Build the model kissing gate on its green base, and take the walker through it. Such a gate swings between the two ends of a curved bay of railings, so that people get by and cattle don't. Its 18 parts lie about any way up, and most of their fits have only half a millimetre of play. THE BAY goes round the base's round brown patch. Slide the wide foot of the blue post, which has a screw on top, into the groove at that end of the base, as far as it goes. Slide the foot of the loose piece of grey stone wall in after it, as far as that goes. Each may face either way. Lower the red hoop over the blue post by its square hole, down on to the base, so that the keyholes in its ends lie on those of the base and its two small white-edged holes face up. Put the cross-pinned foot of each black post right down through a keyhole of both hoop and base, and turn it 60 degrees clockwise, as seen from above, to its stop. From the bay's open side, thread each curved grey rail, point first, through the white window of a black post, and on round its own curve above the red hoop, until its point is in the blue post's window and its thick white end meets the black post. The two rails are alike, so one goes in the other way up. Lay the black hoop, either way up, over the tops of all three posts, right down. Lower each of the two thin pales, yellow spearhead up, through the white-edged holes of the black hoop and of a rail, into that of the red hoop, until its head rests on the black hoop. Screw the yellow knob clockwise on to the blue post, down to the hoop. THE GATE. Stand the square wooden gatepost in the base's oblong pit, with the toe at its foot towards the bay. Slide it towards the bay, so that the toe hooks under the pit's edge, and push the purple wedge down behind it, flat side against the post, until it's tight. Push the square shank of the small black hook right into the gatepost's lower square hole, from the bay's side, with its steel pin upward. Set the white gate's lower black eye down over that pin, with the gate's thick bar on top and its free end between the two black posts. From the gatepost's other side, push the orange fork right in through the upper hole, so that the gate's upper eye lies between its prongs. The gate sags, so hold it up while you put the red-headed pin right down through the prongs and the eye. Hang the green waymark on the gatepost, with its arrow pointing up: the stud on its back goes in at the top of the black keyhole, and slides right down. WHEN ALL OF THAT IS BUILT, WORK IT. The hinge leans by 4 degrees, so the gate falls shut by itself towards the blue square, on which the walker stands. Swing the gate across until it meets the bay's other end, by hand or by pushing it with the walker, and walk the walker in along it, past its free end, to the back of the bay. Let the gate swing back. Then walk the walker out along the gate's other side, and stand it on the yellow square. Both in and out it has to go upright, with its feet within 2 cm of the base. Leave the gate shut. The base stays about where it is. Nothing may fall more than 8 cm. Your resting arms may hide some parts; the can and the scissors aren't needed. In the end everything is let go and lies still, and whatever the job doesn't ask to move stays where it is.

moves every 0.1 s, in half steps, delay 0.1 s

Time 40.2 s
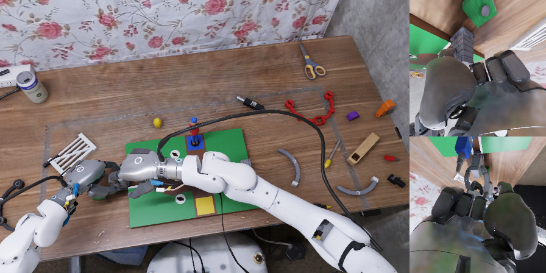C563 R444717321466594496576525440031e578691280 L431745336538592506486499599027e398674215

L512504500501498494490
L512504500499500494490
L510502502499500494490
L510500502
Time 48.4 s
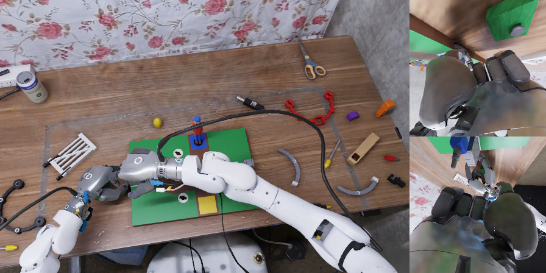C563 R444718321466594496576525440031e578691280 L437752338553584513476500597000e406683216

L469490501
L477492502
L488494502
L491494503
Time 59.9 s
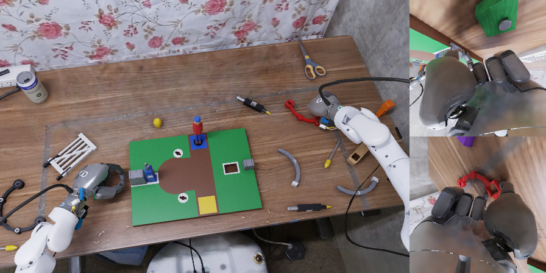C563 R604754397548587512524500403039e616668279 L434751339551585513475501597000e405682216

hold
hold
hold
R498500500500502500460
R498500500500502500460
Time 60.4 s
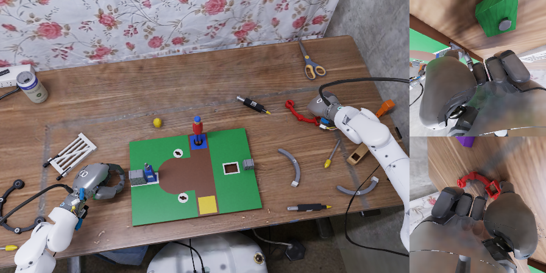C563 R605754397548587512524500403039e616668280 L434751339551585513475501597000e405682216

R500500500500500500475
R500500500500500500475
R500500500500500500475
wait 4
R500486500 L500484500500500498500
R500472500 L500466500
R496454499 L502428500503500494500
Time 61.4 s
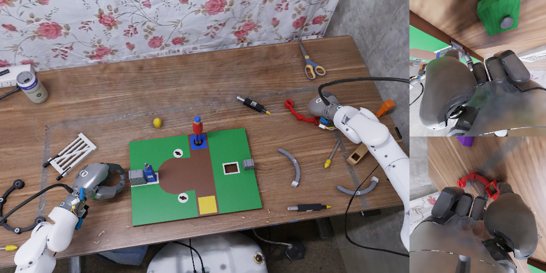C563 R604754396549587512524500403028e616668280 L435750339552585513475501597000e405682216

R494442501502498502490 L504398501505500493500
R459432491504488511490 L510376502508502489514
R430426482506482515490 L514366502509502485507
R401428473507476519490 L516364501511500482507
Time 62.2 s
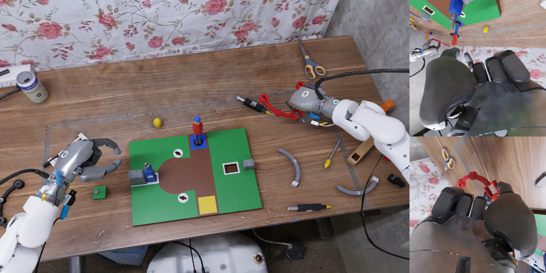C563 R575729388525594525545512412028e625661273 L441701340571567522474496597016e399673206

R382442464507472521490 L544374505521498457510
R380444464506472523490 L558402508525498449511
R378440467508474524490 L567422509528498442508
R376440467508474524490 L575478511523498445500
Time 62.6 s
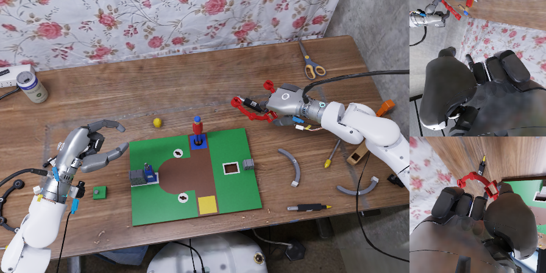C563 R550718380504595532558524422028e625662272 L450678341588534532470489595031e405681205

R374440467506472523490 L577518515520496451500
R374442467506472523490 L566540517512498467500
R374444467506472525490 L554542515503500480500
R376448465506472525490 L530528513502500490500
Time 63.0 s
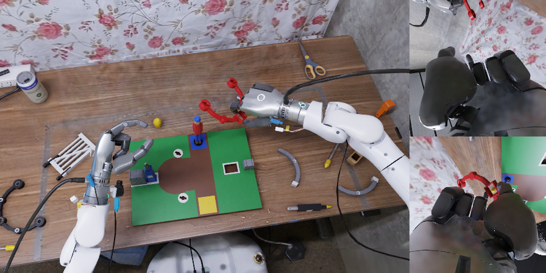C563 R524706373481592534567538436028e620666276 L464680344593503537464486592033e421695211

R380450468506474523490 L523520510
R392454470507476521490 L509510506
R403458474505478519490 L502502500
R424468481504482515490 L500500500
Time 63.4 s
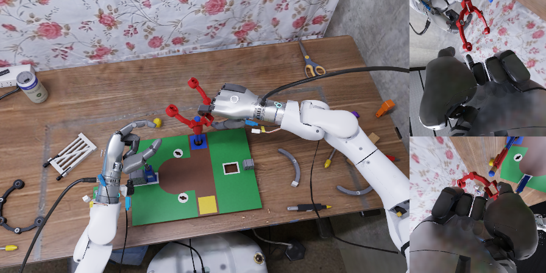C563 R501697365460585533570552451028e611671283 L468683346593500537463487592033e425697214

R440474486504486513490
R461484491503490509490
R475490494501494504490
R490494500
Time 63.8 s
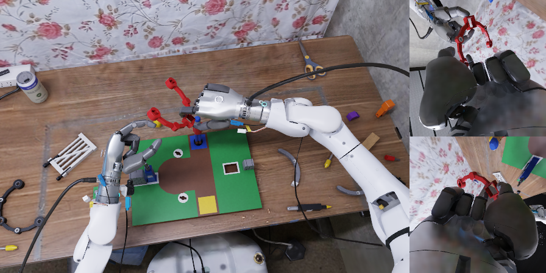C563 R490692362450581530570558459028e605672287 L468683346593500537463487592033e425697214

R498496502
hold
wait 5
L503500505
L508498512498498498500
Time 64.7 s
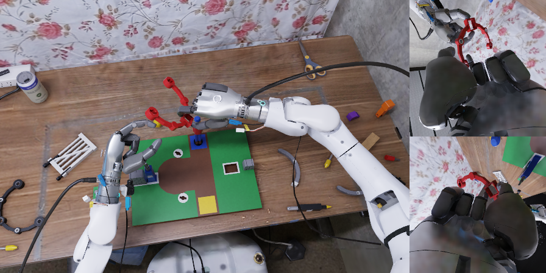C563 R489692362450581530570559459028e604672287 L468683346593500537463487592033e425697214

L520498515
L530498513
L533496512
L529496511
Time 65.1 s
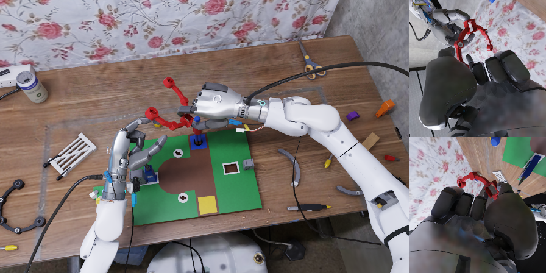C563 R489692362450581530570559459028e604672288 L471683348593500538462488592033e427698216

L527496511
L525498508
L519498505
L515500505
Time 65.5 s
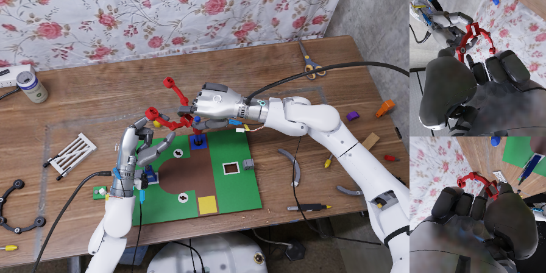C563 R489692362450581530570559459028e604672288 L477683350593499538462488592033e430699218

L508500503
L504500503
hold
hold
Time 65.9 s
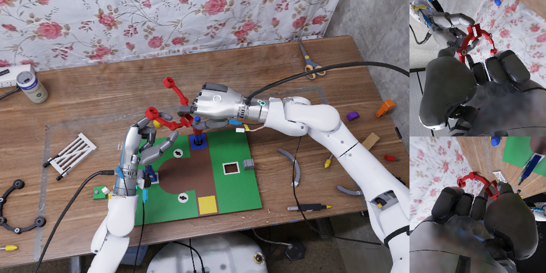C563 R489692362450581530570559459028e604672288 L478682351593499538463488592033e430699219

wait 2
L500500500498500500466
L500500500498500500466
L500498498500500500487
L500498498500500500487
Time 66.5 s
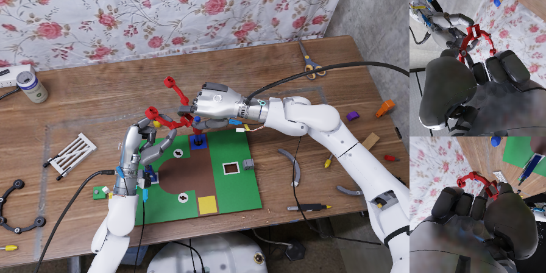C563 R489692363450581530570559459028e604672288 L478683351593500538462489592017e430699219

L500498498500500500487
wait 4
R500500500500500500518
R500500500500500500518
R500500500500500500515
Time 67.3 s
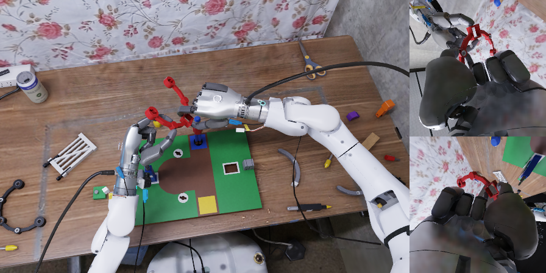C563 R489692362449581530570559459033e604672288 L478682351593499538462489592017e430699219

hold
L498504502
hold
hold
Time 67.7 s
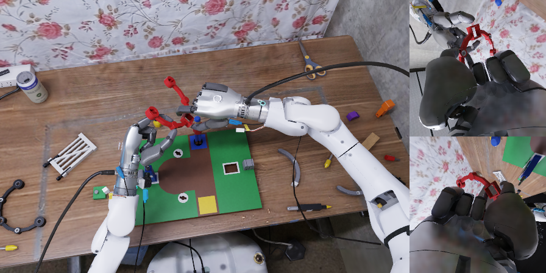C563 R489692362449581530570559459039e604672287 L478682351593499538462489592017e430699219

R507488495
R513478492
R522464490
R529456487
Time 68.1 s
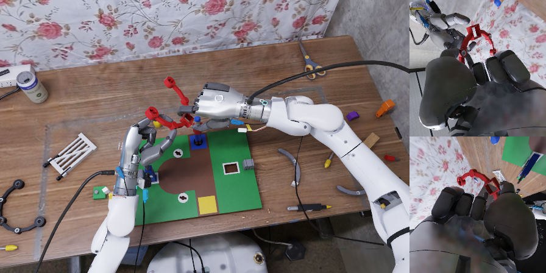C563 R490690361449581530570559460039e605671287 L478683351593499538462489592017e430699219

R524462490
R515476496
R506490499
R504496501
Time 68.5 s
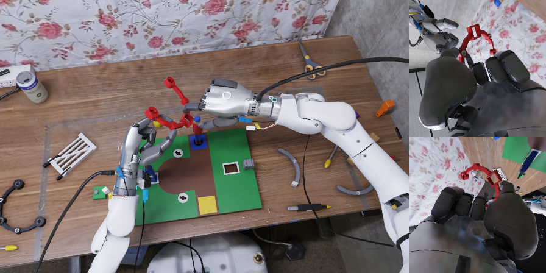C563 R494683359449581530570559460039e610669285 L478683351593499538462489592017e430699218

hold
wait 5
L498488498501502508490
L497476493501504518490
L490478484507506544490
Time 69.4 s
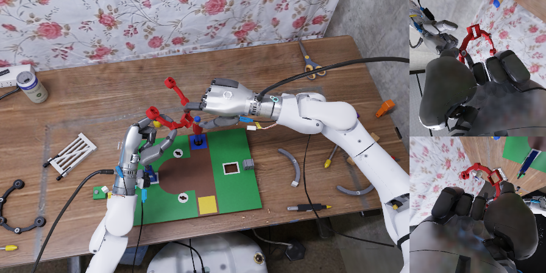C563 R494683359449581530570559460039e610669285 L478682351593504537464488592017e428698218

L488492476509510564490
L480504474510510571490
L482510473510510573490
L484518473510512573490
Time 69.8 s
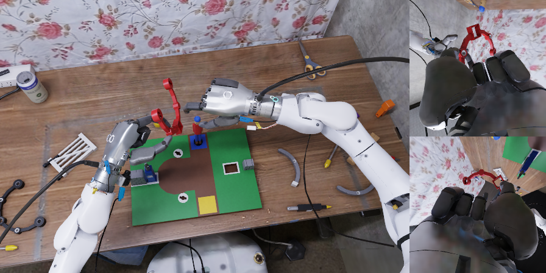C563 R494683359449581530570559460039e610669285 L476683346584543532481469593017e413689217

L487518471510512573490
L486520473510510573490
L489518472510512571490
L489524470508512570490
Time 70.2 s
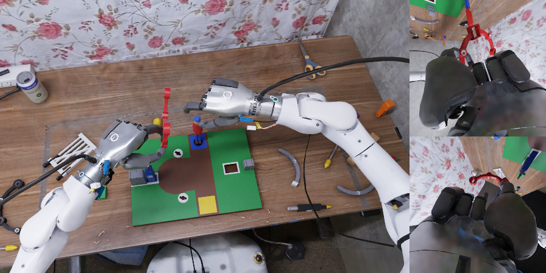C563 R494683359449581530570559460040e610669285 L472689340553580529509461592017e400676216

L491526472510512573490
L493526470510512571490
L495526471510514571490
L497534469508514570490
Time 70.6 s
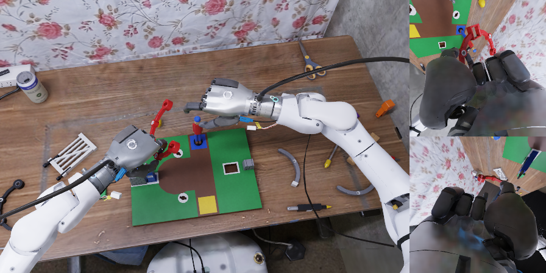C563 R494683359449581530570559460040e610669285 L468697335506594532536467588017e393665218

L499536467508514570490
L503544468509514568490
L507548469507514566490e517534541
L513552472504512549490e523544534
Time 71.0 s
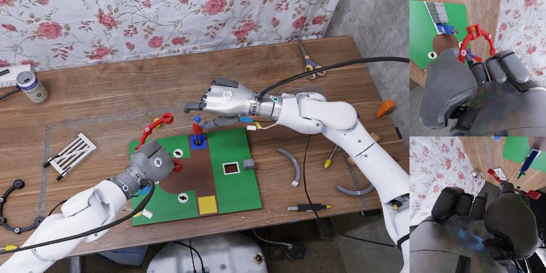C563 R494683359449581530570559460040e610669285 L464706330460583539555487583017e391662224

L516550476502510535490
L509542485501506518490
L514530490499504506490
L507514497
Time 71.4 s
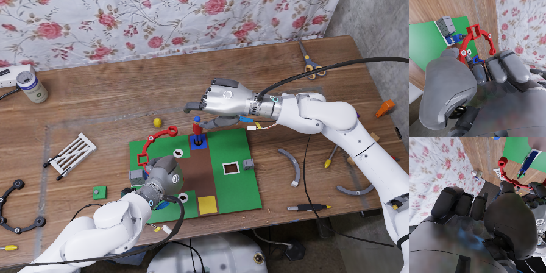C563 R494683359449581530570559460040e610669285 L465714327445571544561499579017e395668228

L505508495
hold
hold
L502506500
L502512500
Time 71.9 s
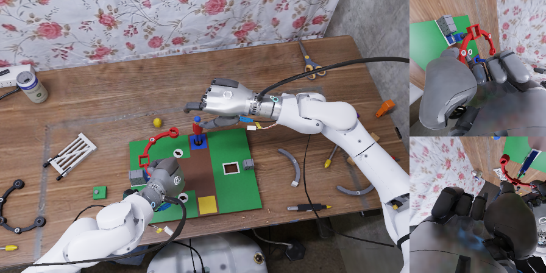C563 R494683359449581530570559460040e610669285 L466715327444570544561499579017e395669228

L505518497
L505520497
L505522497500502498490
L503522496
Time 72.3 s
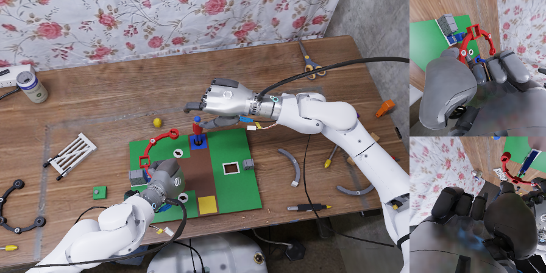C563 R494683359449581530570559460040e610669285 L466718327444570544561499579017e396670227

L503520494
L501518496
L503510496
L503506496
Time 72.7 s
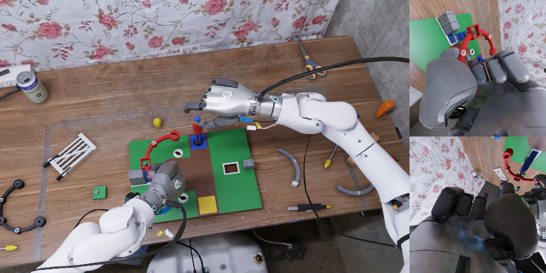C563 R494683359449581530570559459040e610669285 L466721326445570545562499579017e396670226

hold
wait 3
L502504498500502498490
L502508498
L498512500
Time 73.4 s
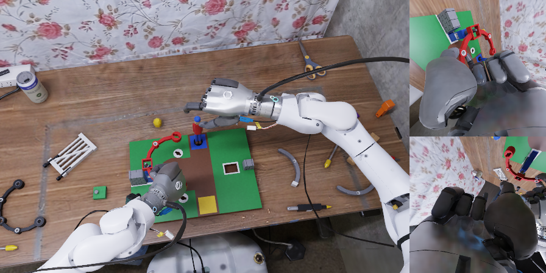C563 R494683359449581530570559459040e610669285 L467722326446571545562498578017e396670225

L500512500
L502514498
L502514498
L502514500
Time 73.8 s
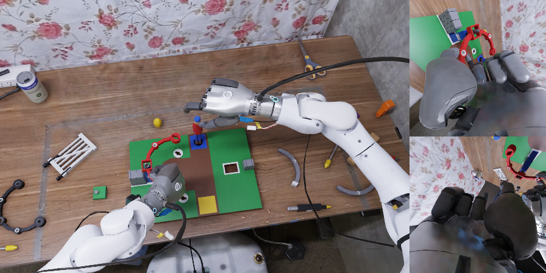C563 R494683359449581530570559459040e610669285 L466724326445571545562498578017e396671225

L502514500
L502512498
L502510498
L502506500
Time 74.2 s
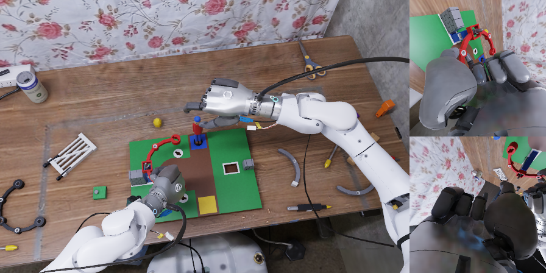C563 R494683359449581530570559459040e610669285 L466727326445571545562498578017e397672224

hold
hold
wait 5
L500508498
L500516498
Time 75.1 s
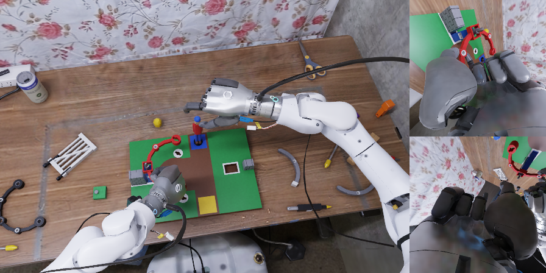C563 R494683359449581530570559459040e610669285 L466727326446571545562498578017e397672224

L500526498
L502530498
L502532498
L503530496
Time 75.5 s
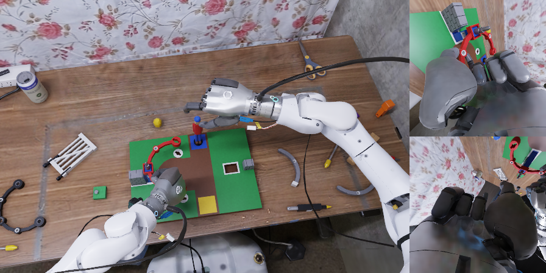C563 R494683359449581530570559459040e610669285 L466732326445570545562498578017e398674223

L502530498
L502530498
L502530498
L502528498
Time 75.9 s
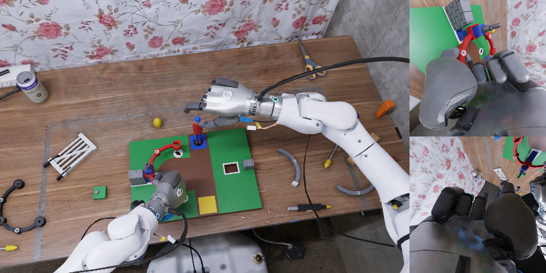C563 R494683359449581530570559459040e610669285 L466738326445570545562498578017e399676222

L502530498
L502530498
L502530498
L500528498
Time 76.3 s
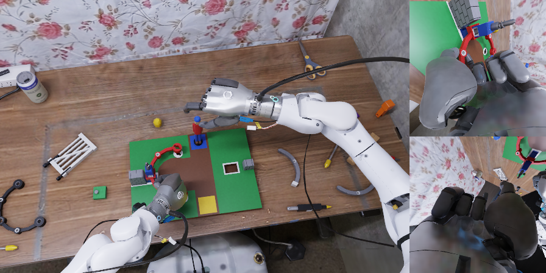C563 R494683359449581530570559459040e610669285 L466744326445571545562498578017e401678222

L500530498
L500530498
L500524498
L500518500
